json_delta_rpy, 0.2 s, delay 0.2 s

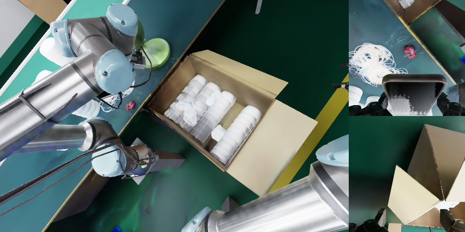R 788 -191 -3, -15 73 -67, -98 -20 1, 87. L 240 462 219, -50 43 -76, -65 -76 0, 81. Camera 263 -49 698, 3 40 -92, 60 -74 -31

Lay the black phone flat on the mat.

{"left": {"position": {"x": -50.9, "y": 33.9, "z": -39.7}, "rotation": {"roll": 0.5, "pitch": 0.7, "yaw": 8.0}, "grip": 0.47}}
